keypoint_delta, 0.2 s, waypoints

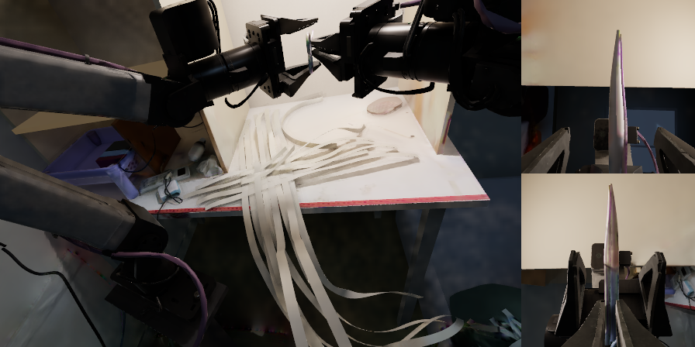R 56 127 411, -66 2 75, 1 100 -1, 7. L 50 133 450, 93 3 37, 2 -100 2, 59. Camera 422, -15 63 76, 97 23 0

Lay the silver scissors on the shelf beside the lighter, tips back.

R500502500500509500500494500 L499498500499494499500503500
